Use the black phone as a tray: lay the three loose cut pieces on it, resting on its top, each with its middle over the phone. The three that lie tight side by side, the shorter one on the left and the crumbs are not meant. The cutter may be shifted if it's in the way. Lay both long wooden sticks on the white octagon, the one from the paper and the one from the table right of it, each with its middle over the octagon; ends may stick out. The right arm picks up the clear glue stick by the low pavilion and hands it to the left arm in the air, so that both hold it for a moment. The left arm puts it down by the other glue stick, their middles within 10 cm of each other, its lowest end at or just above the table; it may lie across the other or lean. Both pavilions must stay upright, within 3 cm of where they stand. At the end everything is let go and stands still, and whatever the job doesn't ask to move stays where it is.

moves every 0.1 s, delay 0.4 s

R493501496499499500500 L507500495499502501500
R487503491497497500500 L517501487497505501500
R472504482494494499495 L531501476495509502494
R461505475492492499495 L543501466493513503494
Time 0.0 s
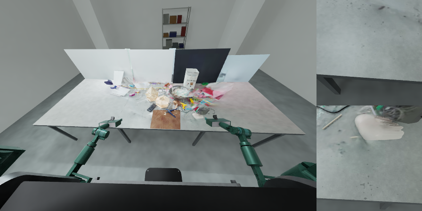C548 R621691374504566575600497498080e619643246 L388693378502567575600497500080e382643250 E500548

R455505472491491500494 L547501463492514503492
R452505470491490499495 L550500461492515504494
R452505470491490499493 L551500460492515504492
R452506470490490499495 L550501460491515504493
R452506470490490499493 L550500461491515503491
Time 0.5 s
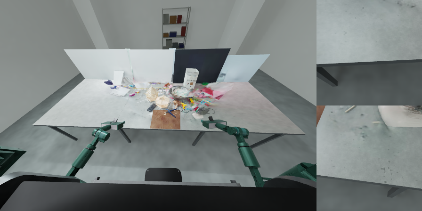C548 R604692365495573568599497510075e615643244 L403691366511573568599501483072e382642247 E500548

R451504471491490500495 L550499461492515503494
R451504471491491500493 L550499460492515504492
R451505470490491499495 L550499460492515504494
R451505470490490499493 L550498461492515503492
R451504471491490499495 L550498461492515503494
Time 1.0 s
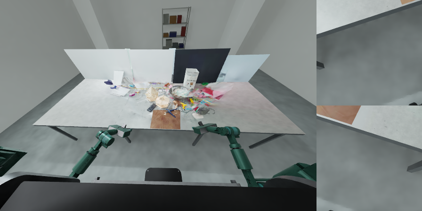C548 R580694351485583553596499528066e606644243 L425691348520582553591504459061e385642244 E500548

R451504471491490500493 L544498465493514503493
R450504471490490500495 L539498469494512503495
R451504471490490499493 L527499479496508502500e506500510
R451504471491490499495e484495515 L518499486497505501500e499500510
R457504474492491500495e490496516 L507500493498503501500
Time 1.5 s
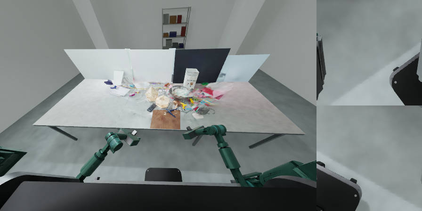C548 R553695336477591535589505545056e594642246 L449690327526590535577502436050e393643246 E500548

R464503479493492500500 L503500496
R476503486495495499500 L502500497
R484502491497497499500 L502500497
R494502495e507501508 L502500497e494500502
R499502498e511503507 L503501496e494500502
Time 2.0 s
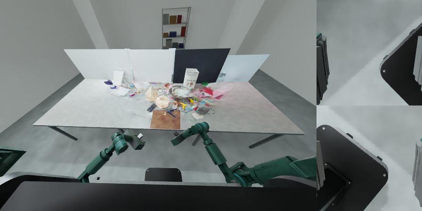C548 R526697321473595513579514559048e584639253 L459689320527593527570501428047e397643250 E500548

R503503500 L501500498
R502502500
R501502500
R501502499
hold
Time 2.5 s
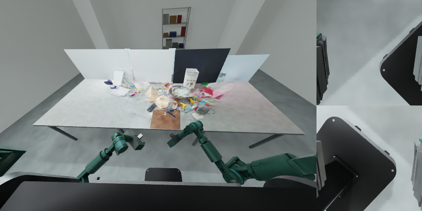C548 R521697318473596510577516561047e582638256 L459690319526593526569501428047e396643251 E500548

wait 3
B505499501
B510499501
B515499501
B518499500
B519498500
B520498500
B520498500
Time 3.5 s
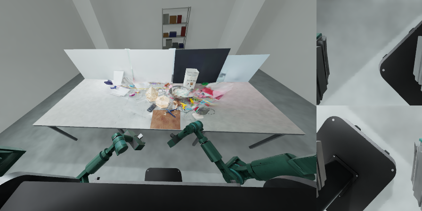C548 R521697319473596510577516561047e582638258 L459689320527593526569500428047e396643252 E500548

B520498500
B519498500
B519498500
B519498500
B519498500
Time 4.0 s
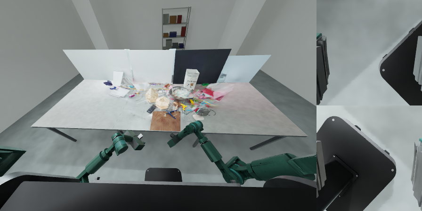C547 R522696321473596510578516561047e583637259 L460688322527593526569500428047e396641254 E500548

B520498500
B520498500
B519498500
B519498500
B519498500
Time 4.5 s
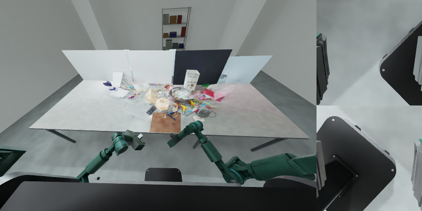C548 R518694321473596510577516562047e580636260 L456687322526593526570500428047e393640253 E500548

B519497500
B519497500
B520497500
B520498500
B520498500
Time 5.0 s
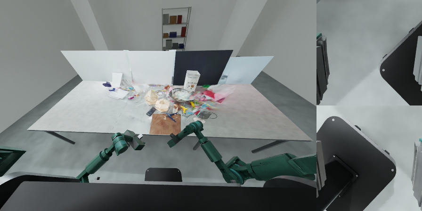C547 R519693324473596510578516561047e580635262 L457686324527593526569500428047e394639256 E500548

B519498500
B519498500
B519498500
B519498500
B519498500
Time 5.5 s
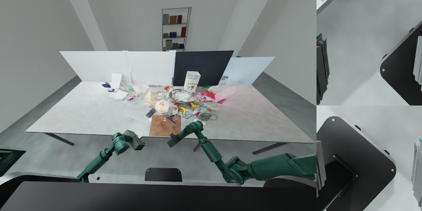C548 R520699319473596509577516562047e582640257 L458691319526593526570500428047e395644250 E500548

B519498500
B519498500
B519498500
B520498500
B520498500
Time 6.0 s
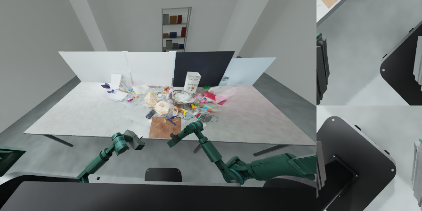C548 R521696320473596510577516561047e582637258 L459688320527593526569500428047e395641252 E500548

B520498500
B519498500
B519498500
B519497500
B519497500
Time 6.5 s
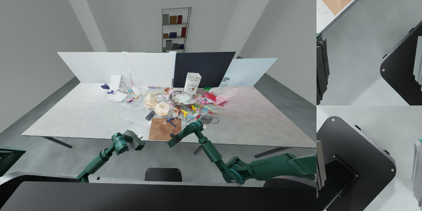C548 R520693320473596510577516562047e581634258 L458686320527593526569500428047e395639252 E500548

B520497500
B519498500
B519498500
B519498500
B519498500
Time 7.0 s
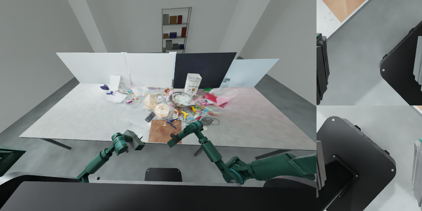C548 R519698318473596510577516562047e580640257 L457691319527593526569500428047e394644250 E500548

B520498500
B520498500
B520498500
B519498500
B519498500
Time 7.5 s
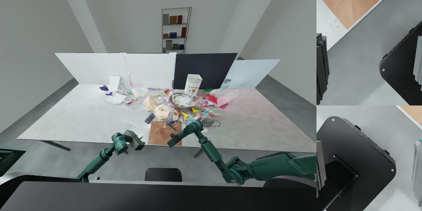C547 R520695320473596510577516562047e581637259 L458688321526593526570500428047e394641252 E500548

B519498500
B519498500
B519498500
B519498500
B519498500
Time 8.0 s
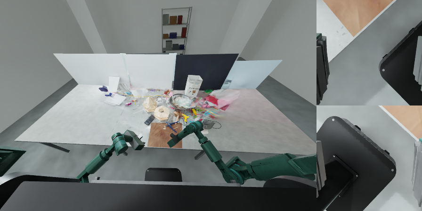C549 R521698318473596509577516562047e582640256 L459691318526593526570500428047e396644249 E500548

B520498500
B520498500
B520497500
B519497500
B519497500
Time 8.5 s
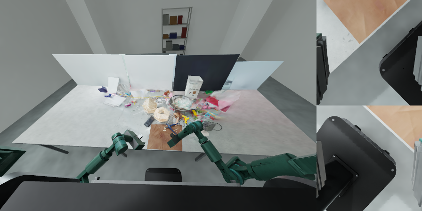C548 R517693319473596510577516561047e578635257 L455686319527593526569500428047e391639251 E500548

B519498500
B519498500
B519498500
B519498500
B519498500
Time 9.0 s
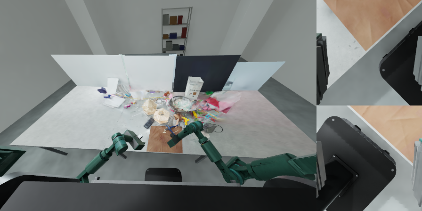C548 R519693325473596509577516562047e580635263 L457686325526593526570500428047e393639257 E500548

B519498500
B519498500
B520498500
B520498500
B520498500
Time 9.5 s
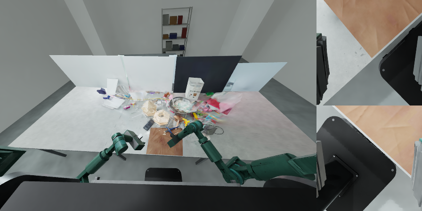C548 R521695323473596509577516562047e583637262 L459688323526593526570500429047e396641254 E500548

B519498500
B519498500
B519498500
B519498500
B519498500
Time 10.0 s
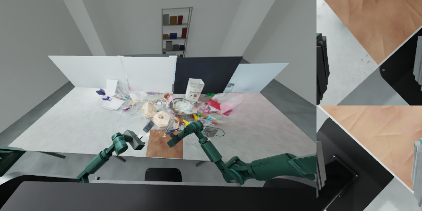C548 R521699319473596509577516562047e583640258 L459691319526593526570500429047e396644250 E500548

B519498500
B519498500
B520497500
B520497500
B520497500
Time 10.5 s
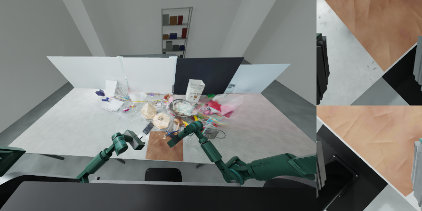C547 R519694318473596510577516561047e580635256 L457686319527593526569500428047e393639251 E500548

B520498500
B519498500
B519498500
B519498500
B519498500
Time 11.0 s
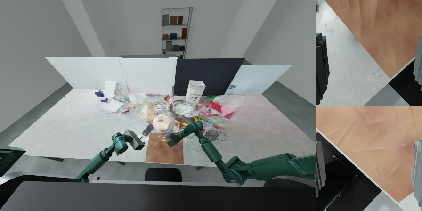C547 R519696321473596509577516562047e581637260 L457688321526593526570500429047e394641252 E500548

B519498500
B519498500
B519498500
B519498500
B519498500
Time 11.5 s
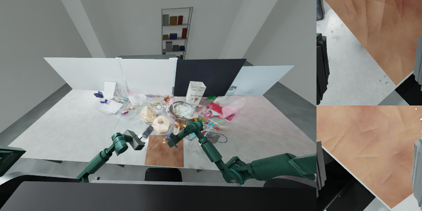C548 R520696319473596509577516562047e582638258 L459689320526593526570500428047e395642251 E500548

B519498500
B520498500
B520498500
B520498500
B520498500
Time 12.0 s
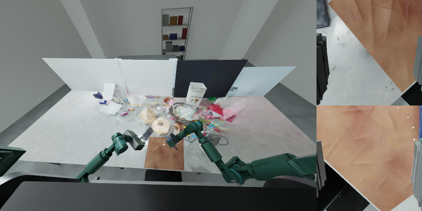C547 R514696322473596510577516562047e576638261 L452689323527593526569500428047e389642255 E500548

B519498500
B519498500
B519497500
B519497500
B519497500
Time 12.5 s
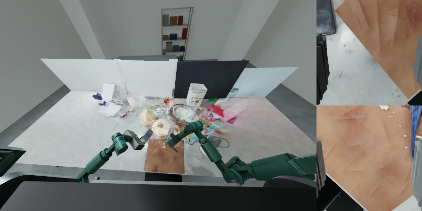C547 R522694325473596509577516562047e584636263 L460687325526593526570500428047e397640256 E500548

B519498500
B519498500
B519498500
B519498500
B520498500
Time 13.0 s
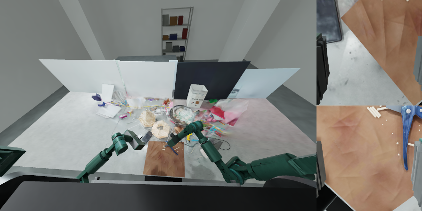C548 R523700318473596509577516562047e585641257 L461692318526593526570500428047e398645250 E500548

B520498500
B520498500
B519498500
B519498500
B519498500
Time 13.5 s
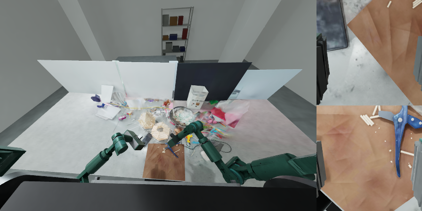C547 R519695322473596510578516561047e580637260 L458688324527593526569500427047e393641256 E500548

B519498500
B514498500
B509498500
B505499500
hold
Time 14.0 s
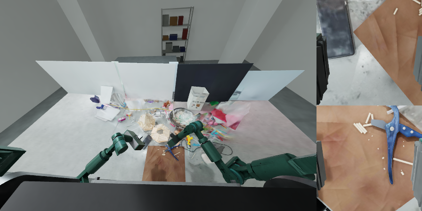C548 R523694320473596509577516562047e584636258 L461687320526593526570500428047e398640251 E500548

hold
hold
hold
R500508500e501508499 L500508500e499507498
R500515500e501515499 L500515500e499514498
